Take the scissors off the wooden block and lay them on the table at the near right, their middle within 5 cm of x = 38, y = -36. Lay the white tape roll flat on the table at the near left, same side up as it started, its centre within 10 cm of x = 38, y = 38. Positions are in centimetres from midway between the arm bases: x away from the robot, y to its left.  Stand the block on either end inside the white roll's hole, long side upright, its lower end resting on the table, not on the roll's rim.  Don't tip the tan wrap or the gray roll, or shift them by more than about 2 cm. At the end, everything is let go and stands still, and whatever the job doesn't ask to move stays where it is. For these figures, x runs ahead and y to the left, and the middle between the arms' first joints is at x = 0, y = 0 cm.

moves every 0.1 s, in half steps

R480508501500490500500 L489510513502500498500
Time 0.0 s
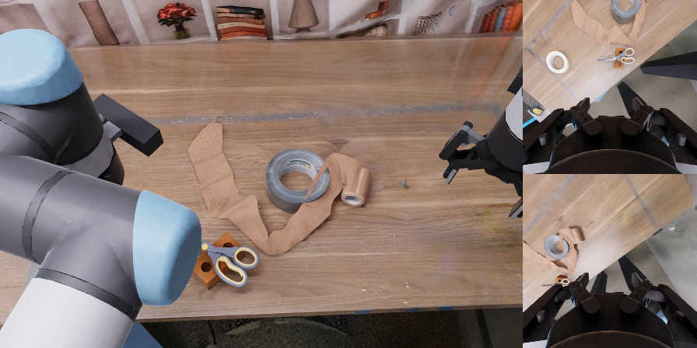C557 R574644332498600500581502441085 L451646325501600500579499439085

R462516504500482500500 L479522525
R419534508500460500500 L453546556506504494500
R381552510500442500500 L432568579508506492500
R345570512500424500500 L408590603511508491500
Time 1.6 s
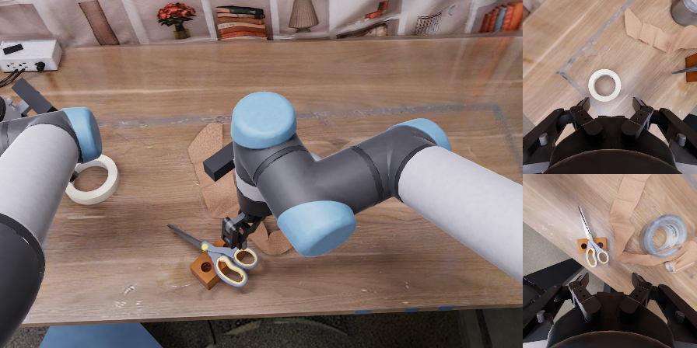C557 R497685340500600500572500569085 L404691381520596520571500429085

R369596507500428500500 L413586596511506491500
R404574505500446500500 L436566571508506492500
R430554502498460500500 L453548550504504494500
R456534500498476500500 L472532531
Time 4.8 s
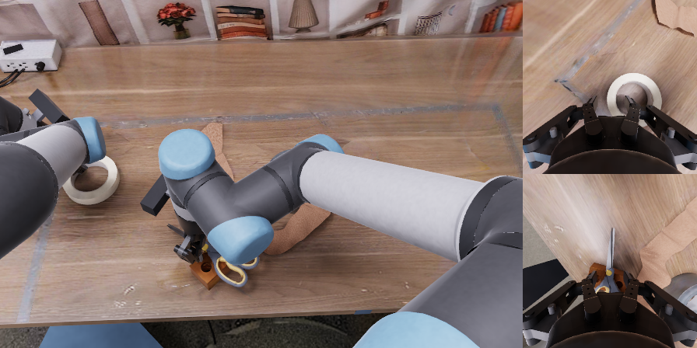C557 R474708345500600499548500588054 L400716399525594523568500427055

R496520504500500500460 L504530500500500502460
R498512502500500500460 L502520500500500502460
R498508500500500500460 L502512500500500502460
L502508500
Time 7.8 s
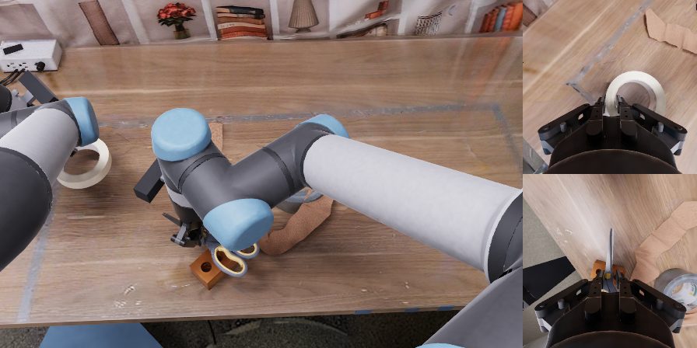C557 R473697345500600499548500588023 L400703399525594523568500427021

R498496502
hold
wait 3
R520502499 L501502490
R540502500 L503502482
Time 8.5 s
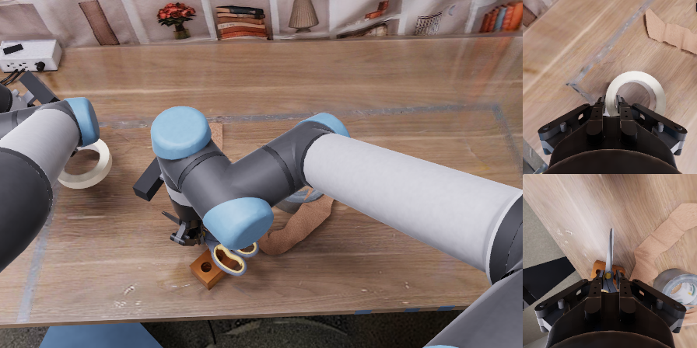C557 R474696345500600500548500588023 L400703398525594524568500427021

R586502502 L506500464
R626502507 L509500450
R668502509 L514500429
R696502508 L517500411
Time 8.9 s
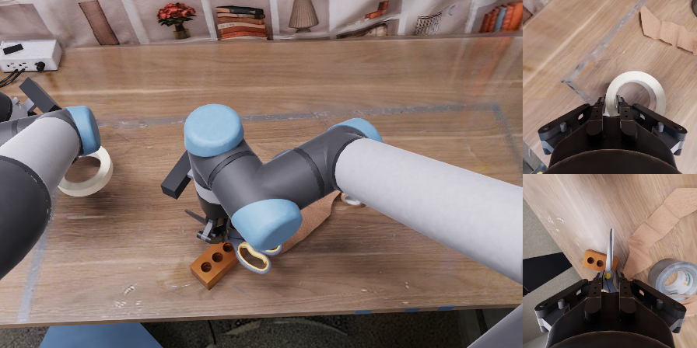C557 R487696346500600500547500588023 L401703393525594523568500427021

R714504507 L520500395
R724504508 L520500381
R728504506 L523500373
R730504506 L523500369
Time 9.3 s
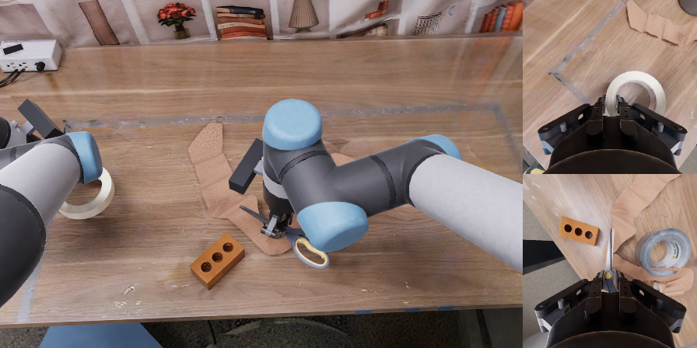C557 R513696348500600500547500588023 L404703379525594523568500427021

R732504506 L525500367
R732504506 L525500367
R732504504 L525500365
R730504504 L525500365
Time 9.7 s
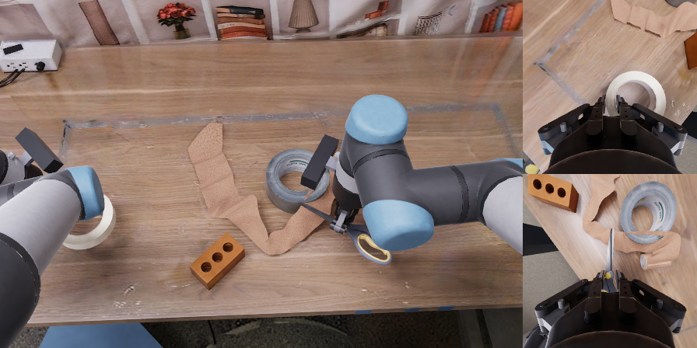C557 R541696349500600500547500588023 L407703364525594523568500427021

R730504504 L523506373
R730504504 L522510379
R730504504 L517528405
R730504502 L514542427
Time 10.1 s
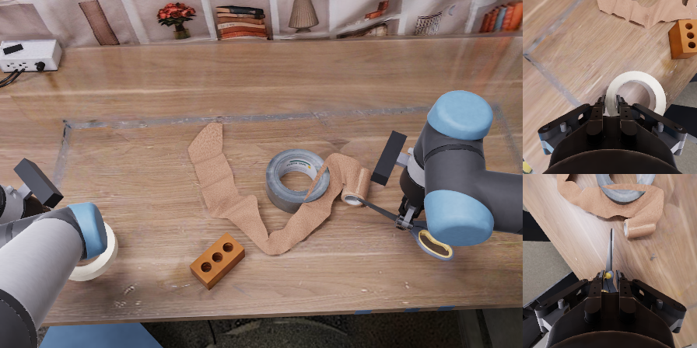C557 R568696351500600500547500588023 L410704349525594523568500427021

R716522501 L508554452
R702538501 L503564472
R652574498 L501562484
R608606498 L500558492
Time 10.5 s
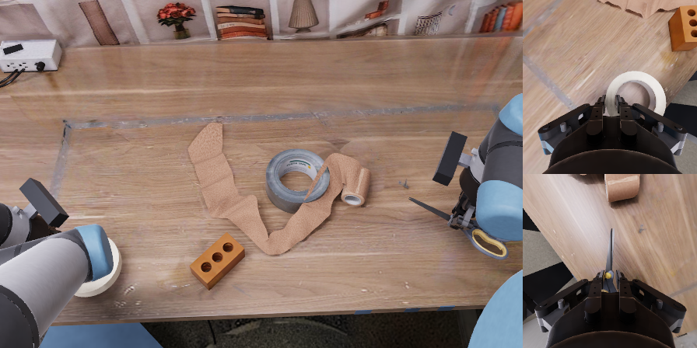C557 R592699352500600500547500588023 L411710345524594524568501427021

R564616495 L500550496
R534618494 L500542496
R516600493 L500536498
R506582492 L500532498
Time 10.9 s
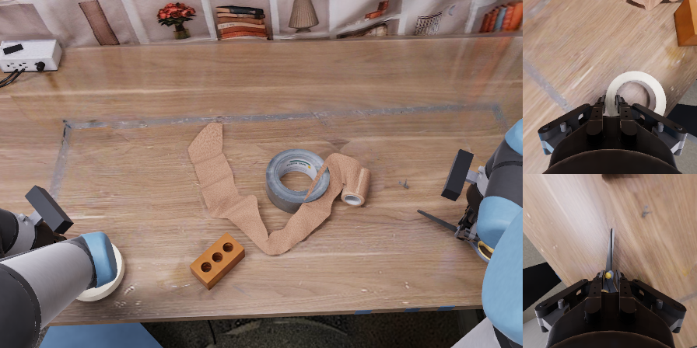C557 R598712352500600500547500588023 L411715345524594524568501427021

R502562494 L500528498
R500548494 L500524498
R500532494 L500518498
R500522494 L500514498
